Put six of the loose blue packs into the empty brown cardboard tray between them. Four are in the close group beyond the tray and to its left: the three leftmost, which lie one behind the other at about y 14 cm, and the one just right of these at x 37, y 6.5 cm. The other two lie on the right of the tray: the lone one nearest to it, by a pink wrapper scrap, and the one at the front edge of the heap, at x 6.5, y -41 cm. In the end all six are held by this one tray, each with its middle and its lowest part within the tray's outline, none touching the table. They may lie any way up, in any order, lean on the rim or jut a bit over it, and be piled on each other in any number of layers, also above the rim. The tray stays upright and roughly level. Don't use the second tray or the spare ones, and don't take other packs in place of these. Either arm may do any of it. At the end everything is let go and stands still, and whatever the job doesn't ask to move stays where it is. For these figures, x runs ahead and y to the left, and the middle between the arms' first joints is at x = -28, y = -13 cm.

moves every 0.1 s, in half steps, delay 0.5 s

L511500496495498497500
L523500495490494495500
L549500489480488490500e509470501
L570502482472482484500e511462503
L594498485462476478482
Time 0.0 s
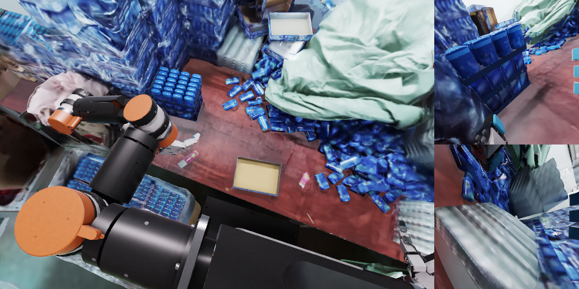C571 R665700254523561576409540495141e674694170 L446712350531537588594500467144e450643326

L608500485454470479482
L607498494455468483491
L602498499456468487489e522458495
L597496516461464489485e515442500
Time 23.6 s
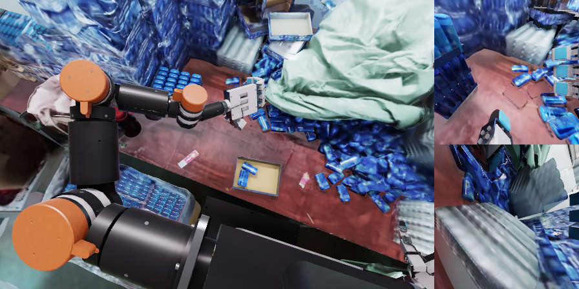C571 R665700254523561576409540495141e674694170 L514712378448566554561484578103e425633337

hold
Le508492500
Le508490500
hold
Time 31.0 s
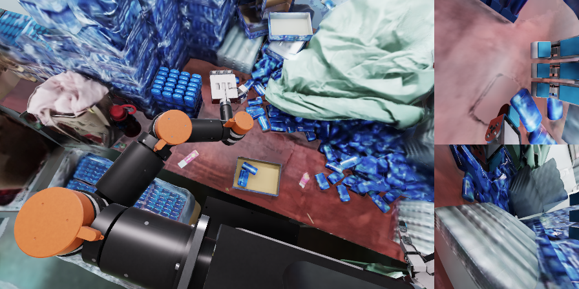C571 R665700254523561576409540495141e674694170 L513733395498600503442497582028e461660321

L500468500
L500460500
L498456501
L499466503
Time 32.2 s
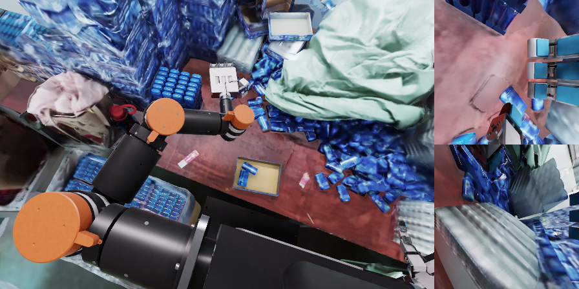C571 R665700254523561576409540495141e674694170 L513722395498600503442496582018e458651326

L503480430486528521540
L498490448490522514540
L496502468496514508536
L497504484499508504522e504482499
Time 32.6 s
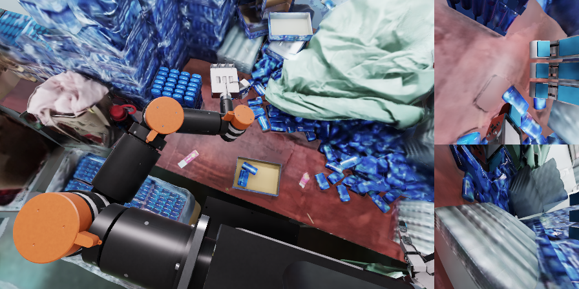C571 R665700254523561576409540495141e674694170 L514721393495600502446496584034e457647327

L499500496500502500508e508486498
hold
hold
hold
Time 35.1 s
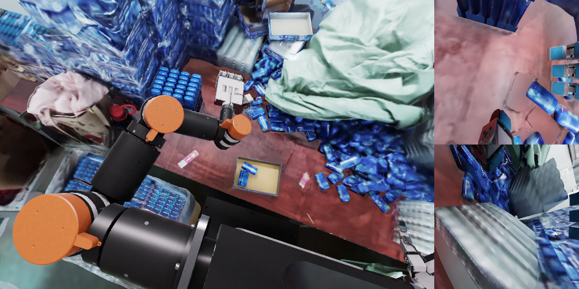C571 R665700254523561576409540495141e674694170 L517729384483598497462496593089e458647327

L510504512500500500492
L506504513500498500487
L505504515500500500492
L503502510
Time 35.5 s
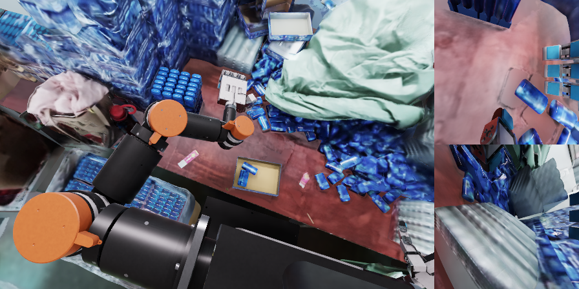C571 R665700254523561576409540495141e674694170 L519730386481598501463492593067e460650325

hold
hold
hold
L497504497497498499500
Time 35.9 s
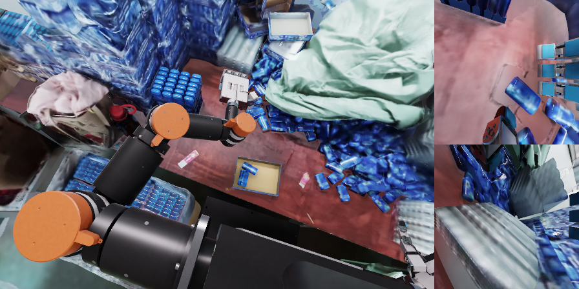C571 R665700254523561576409540495141e674694170 L521731389481598500463492593047e460652324

L494504494495496497500
L495506497497498497489
L497506503499500498489
L497508503500500500492
L497506505
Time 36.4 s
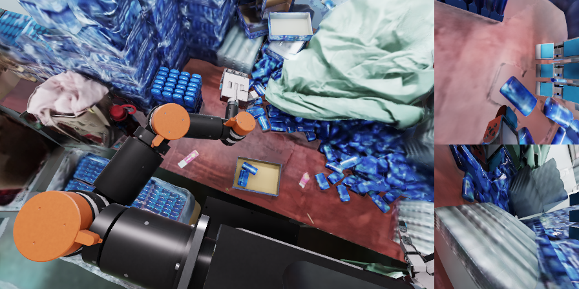C571 R665700254523561576409540495141e674694170 L521731389481598500463493593048e460653324

L499504503500500500485
L500500500500500500489
L500498500
L500496500
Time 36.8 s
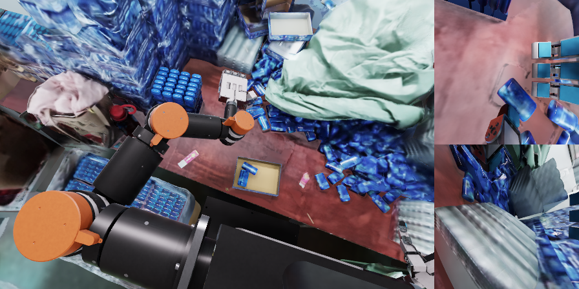C571 R665700254523561576409540495141e674694170 L520732389482598498462495592035e460653325

L500482500
L500468500
L501458502
L501456502
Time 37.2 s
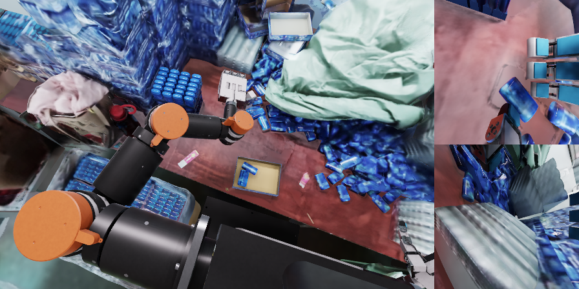C571 R665700254523561576409540495141e674694170 L520733390482598498462495592020e459653325

L501464502
L501476502
L501488502
hold
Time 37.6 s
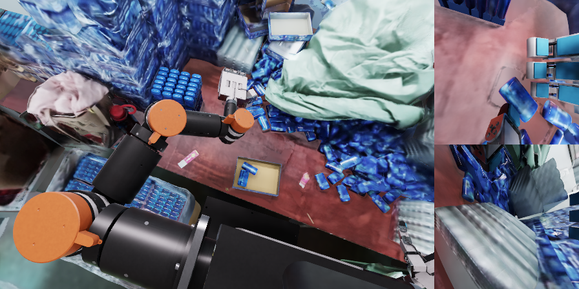C571 R665700254523561576409540495141e674694170 L520727389482598498462495592020e459649326

hold
hold
L505496490499506498500
L512492479499514496500
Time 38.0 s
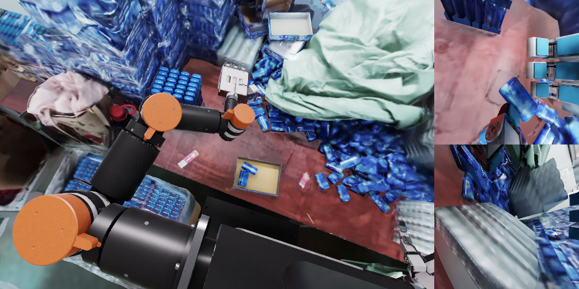C571 R665700254523561576409540495141e674694170 L520722390482598498462495592020e458645328

L527480458500528492500
L540472439502538487500
L549468415505550482500
L556470397505560477500e471466513
L553480389510562478500e481486506
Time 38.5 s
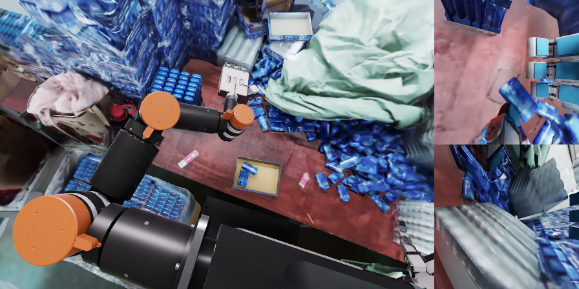C571 R665700254523561576409540495141e674694170 L521721387484599499467496594020e455642329

L550488386515560483500
L544502379516560484500
L541508376518560484500
L531514373519560488500
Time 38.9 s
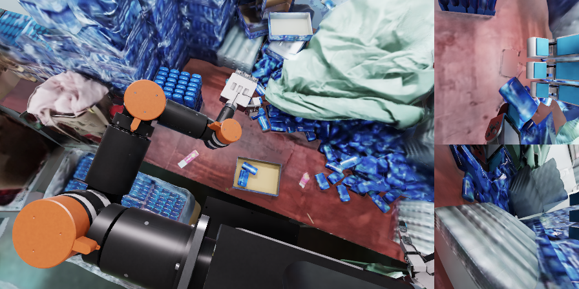C571 R665700254523561576409540495141e674694170 L533714369500600504503496600020e449638332

L524516371520562490500
L514514372518562492500e488534495
L507512374519562494500e492526496
L499520389515556495500
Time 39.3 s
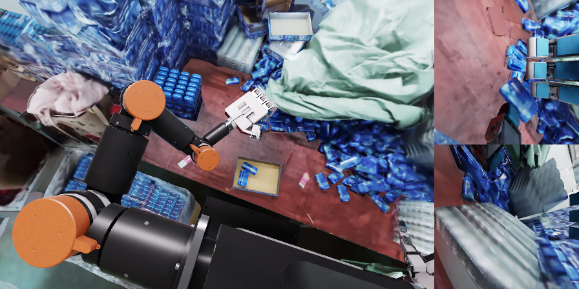C571 R665700254523561576409540495141e674694170 L543712343519597514546479586020e446641333

L494534401512550498500
L497548444508528500500
L498558486503506501500e491562484
L499546496e481556487
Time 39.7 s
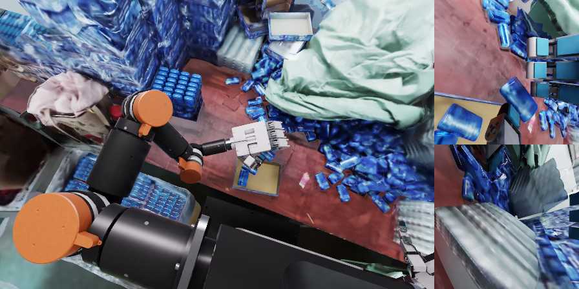C571 R665700254523561576409540495141e674694170 L547714315533593515578464551020e446649331

L500530500
L500520500
L500512500
L500506500e489514497
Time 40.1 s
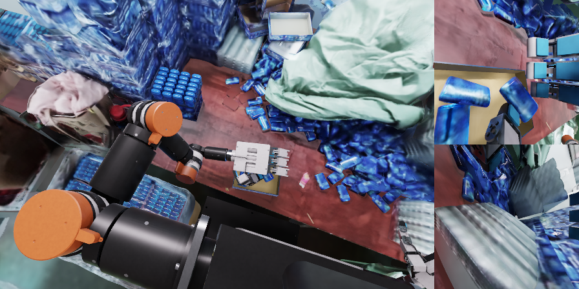C571 R665700254523561576409540495141e674694170 L547722302537592513587461531021e448654329

Le487512500
hold
hold
hold
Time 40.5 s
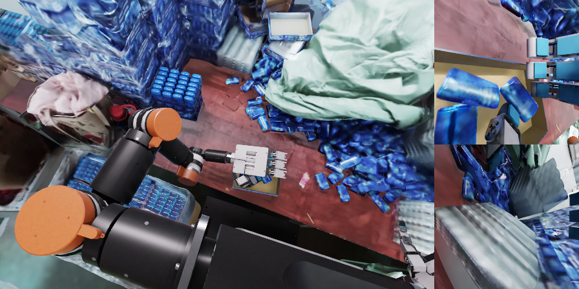C571 R665700254523561576409540495141e674694170 L547729302536592513587462531021e446662327

L499498498500500500517
L499496498500500500517
L500496500500500500513
L500494500500500500509
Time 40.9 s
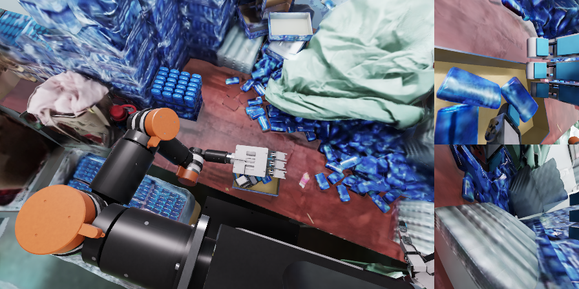C571 R665700254523561576409540495141e674694170 L547729302536592513587462531021e444663327

L500484500500500500505e481500506
L501476502e478494509
L498452513499496498500
L496432522499492498500
L491442566496478499514
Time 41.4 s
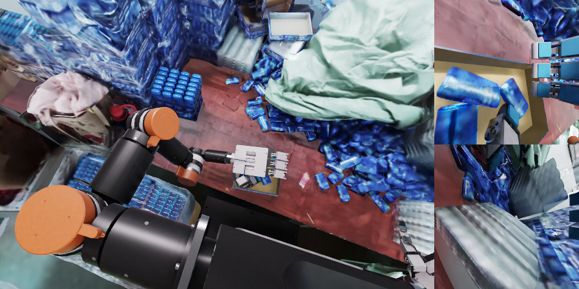C571 R665700254523561576409540495141e674694170 L547728302536592513587462531037e444662327

L484460603493464498514
L478468616491456499518
L476472617489454499513
L472476618489452497518
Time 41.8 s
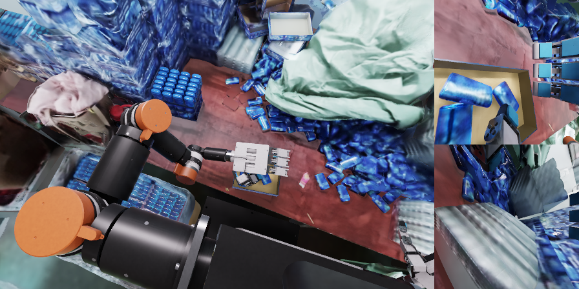C571 R665700254523561576409540495141e674694170 L546719304536592513586461534039e438658330

L468480617489448499514
L463486614490444501519e502478506
L459490611487442500514e518476505
L458502606487442504518
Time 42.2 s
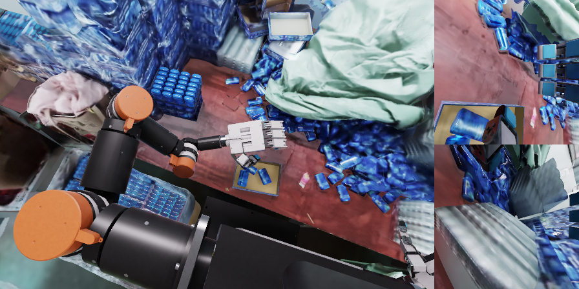C571 R665700254523561576409540495141e674694170 L542712329531593518571464561062e430653333

L459508603485442507513
L460514599482442510512e554466500
L461518596480444515507e571452499
L464522593479448521500
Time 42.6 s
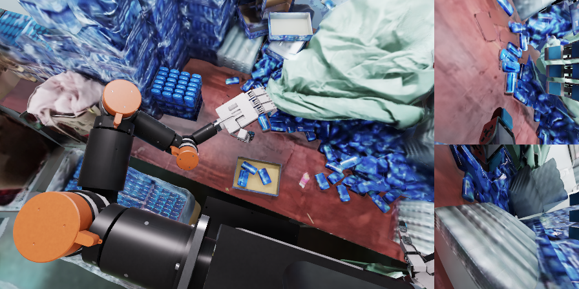C571 R665700254523561576409540495141e674694170 L533709355523595522538471588086e429650334

L466524590477450522500
L470522572481458519500e564478484
L479520559485466517500e565484480
L485512540492478513500
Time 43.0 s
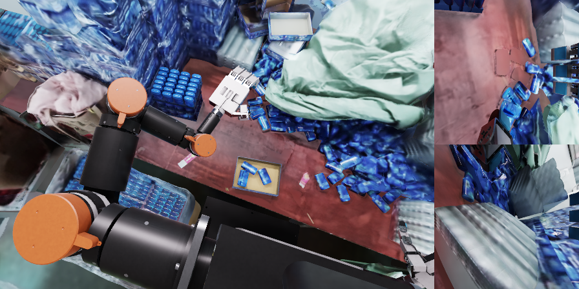C571 R665700254523561576409540495141e674694170 L523713377505599515497485599103e438646334

L494508521494486508500
L497504509497494505500
hold
hold
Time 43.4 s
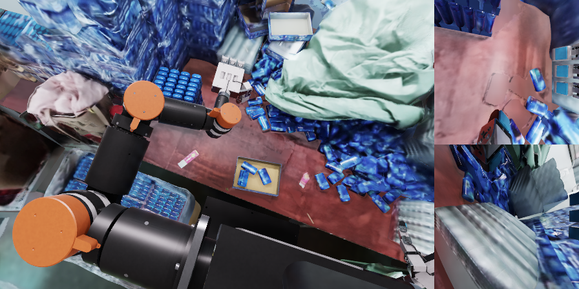C571 R665700254523561576409540495141e674694170 L516718394486599499466496594103e449641332

hold
hold
L502510508
L503520516498498501500
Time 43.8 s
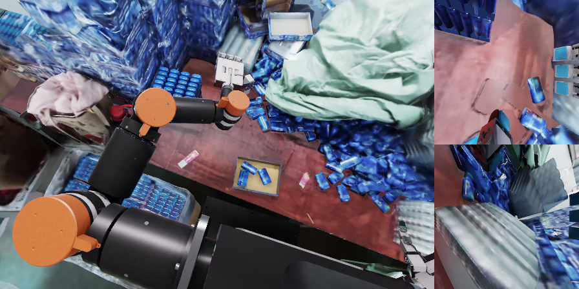C571 R665700254523561576409540495141e674694170 L516719397483599496460497592103e454643330

L502528512
L500530508
L501526504
L500522500
L500518500
L500514500
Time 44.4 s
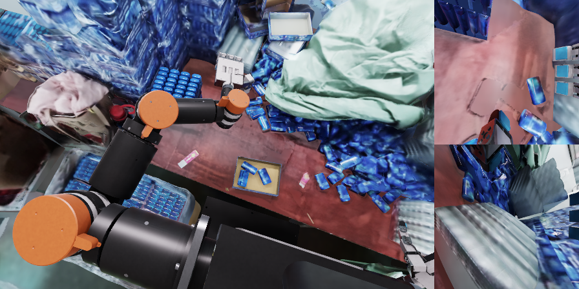C571 R665700254523561576409540495141e674694170 L516722399483598495460497591104e455645329

L501510497
L501508497
L500506500
L500506500
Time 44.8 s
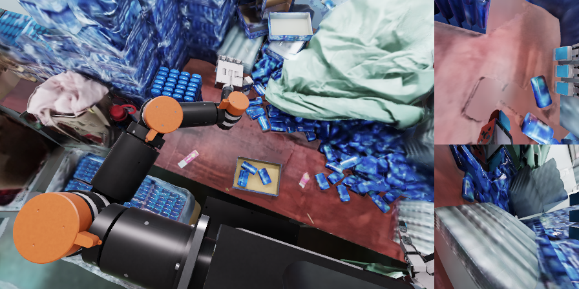C571 R665700254523561576409540495141e674694170 L516727400483598495459498591104e456650327

L501504496500500500496
L501502489500502500500
L503502495503502501488
L501500504505502503491
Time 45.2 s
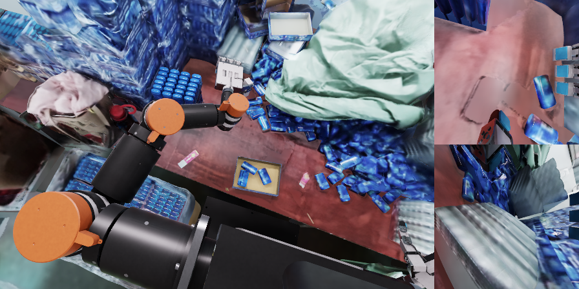C571 R665700254523561576409540495141e674694170 L516729400483598495459498591104e457651327

L504502505505504503491
L504502507505502503491
L502504508503502501489
L502506508502502499491
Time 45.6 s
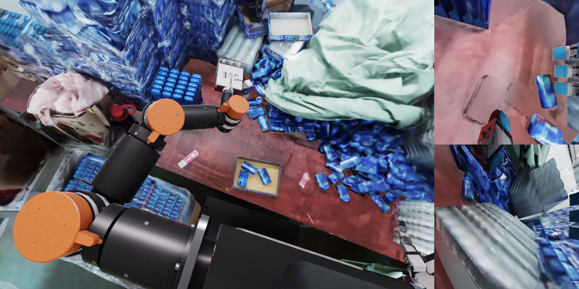C571 R665700254523561576409540495141e674694170 L516729399483598496460497592091e457652326

L501504510502502499487
L501504510501502502492
L500504515500502500487
L503506516497502499491
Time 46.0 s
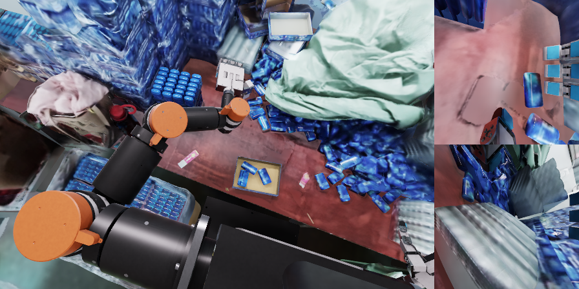C571 R665700254523561576409540495141e674694170 L517730400481598500462493592075e458653325

L500504508
hold
hold
hold
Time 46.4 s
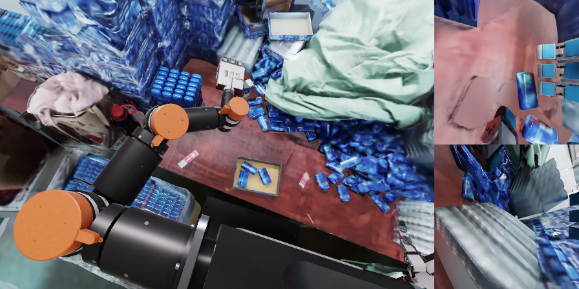C571 R665700254523561576409540495141e674694170 L517731403481598501464492593052e458655325

hold
L492500500500506500500
L485500498500510500500
L479498500500512500500
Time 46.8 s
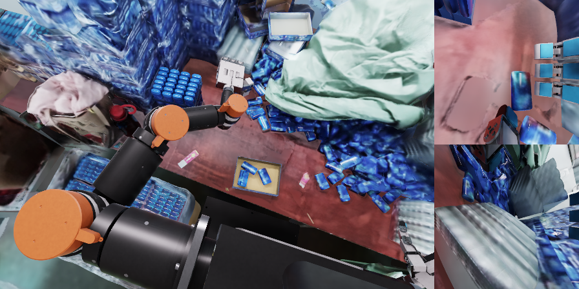C571 R665700254523561576409540495141e674694170 L517731404481598500464493593045e457655325

L481500500497514499500
L488502502498508501493
L495502506500500500493
L502504506500500500493
L501506504
L501502502500500500486
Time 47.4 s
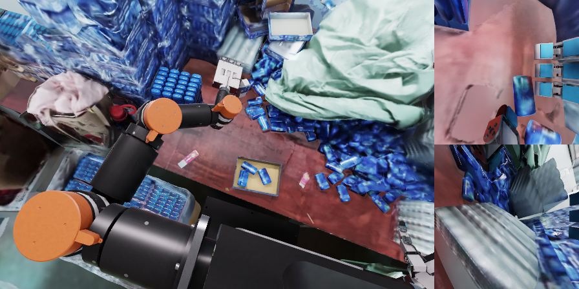C571 R665700254523561576409540495141e674694170 L514732404482598500473495596045e453652328

L500500500500500500489e494510500
L500498500e492506502
L500496500
L500482500
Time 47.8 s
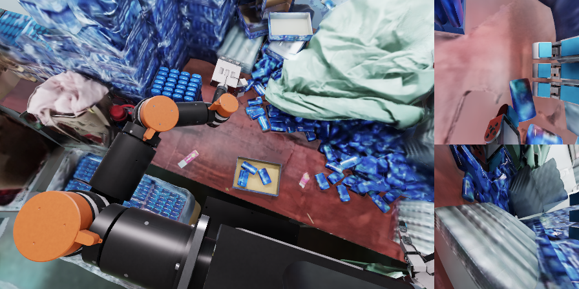C571 R665700254523561576409540495141e674694170 L514732405482598501473495596035e451652329

L500468500
L500460500
L500456500
L501464502
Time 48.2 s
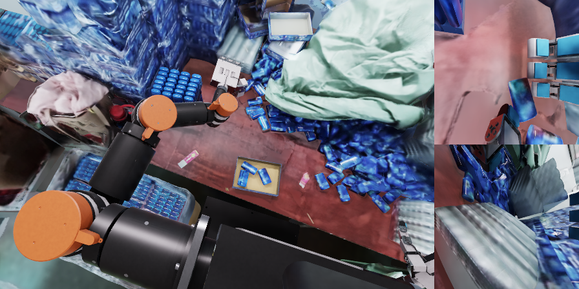C571 R665700254523561576409540495141e674694170 L514732405482598501473495596023e450652329

L501474502
L500488500
hold
hold
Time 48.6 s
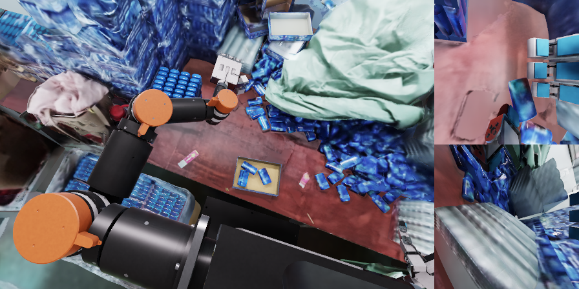C571 R665700254523561576409540495141e674694170 L514725404482598500473495596024e448647331

hold
L505498490504504499500
L512496479506510498500
L524490457511524496500
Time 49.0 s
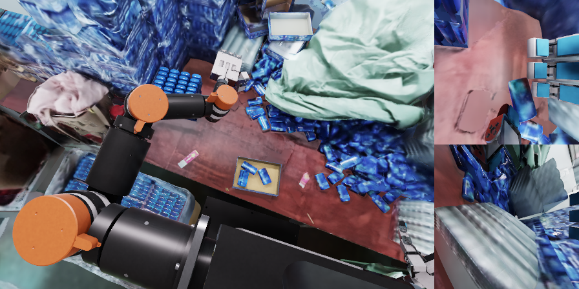C571 R665700254523561576409540495141e674694170 L514721405482598501473494596024e447644332

L534486435518534497500
L541484412518544497500e485484507
L548482393518552492500e483484505
L540482387515554489500
L537488384511554488500
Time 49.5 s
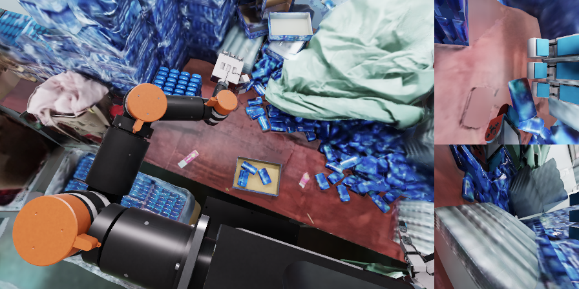C571 R665700254523561576409540495141e674694170 L517720399485599508483490598024e446643333

L530492384506554486500
L527496378502556485500
L519500379498556488500
L514504378498556488500
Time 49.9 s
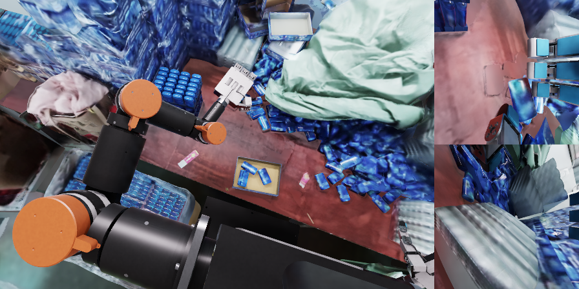C571 R665700254523561576409540495141e674694170 L527715377497597524518476595024e441641334

L510506379500554492500
L508512378499554498500
L506512379502556506500
L501512378504556511500
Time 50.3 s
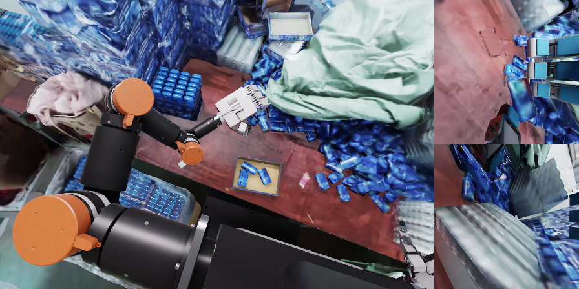C571 R665700254523561576409540495141e674694170 L534713351519595523553470579024e434644335

L499514391504552513500
L499520402505548515500
L498536442503528510500
L500548479503510503500
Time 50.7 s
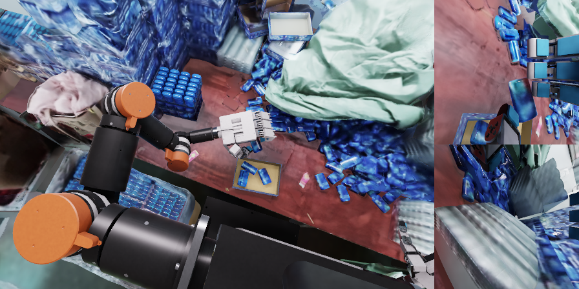C571 R665700254523561576409540495141e674694170 L536715323529595511581470550024e434645334

L498540492
L499528496
L499518498
L500512500e484522501
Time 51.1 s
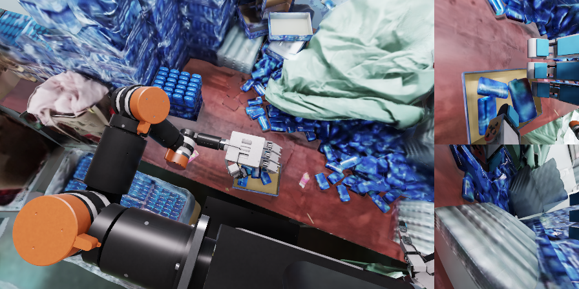C571 R665700254523561576409540495141e674694170 L536720304523597505595477521024e442643333

L500506500e484516501
hold
hold
hold
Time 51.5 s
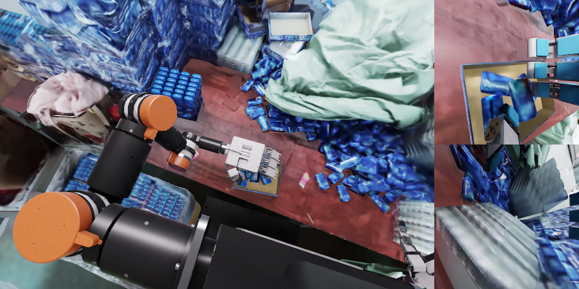C571 R665700254523561576409540495141e674694170 L536726303522597505595477519024e443648332

R492500507495500504500 L500498500500500500517
R483500512492500507500 L500496500500500500517
R460498525482498516489 L500496500500500500513
R441500538470496524489e465514488 L500496500500500500508
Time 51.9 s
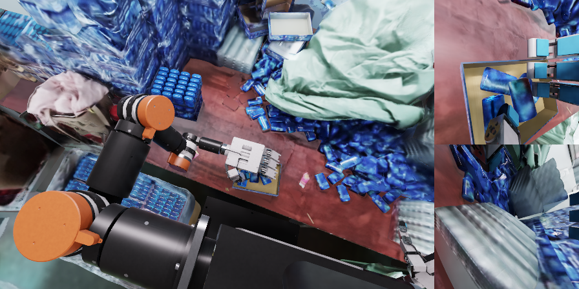C571 R665700254523561576409540495141e674694170 L536727303522597505595477519024e442649332

R417498549464494524470e441528500 L500484500e485494505
R402498556457496522470 L501472502e480486509
R395508558457502511469 L496456526506498505500
R392518557460506500471 L492444549511496509500
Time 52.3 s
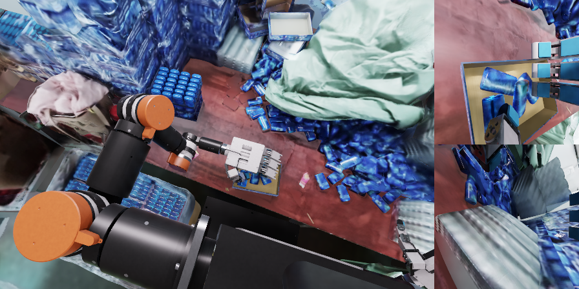C571 R661700258519568570406534492130e671696171 L536726303522597505595477519038e441649332

R401548546458514501475 L485450586519494515500
R416576533457524503483 L480462615527490519500
R440576521461524510494 L477472627530486516500
R458564513467520517500 L474478625529484514500
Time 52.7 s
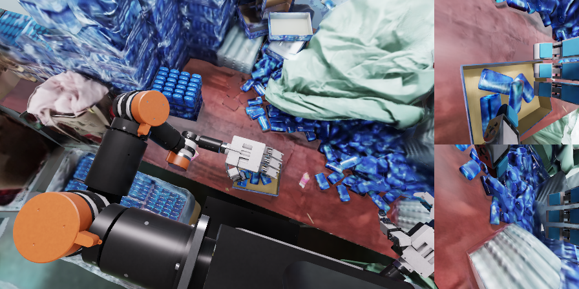C571 R641702269509589544403518483070e654702176 L535721305520598507596479520042e439643333

R475544506478514511500 L473490626527480512500e496454495
R484526503488508508500e485494534 L473498626528476508500e499472496
R492512502495504504500e507500529 L475504606523480507500
R499498503 L477502587519484509500
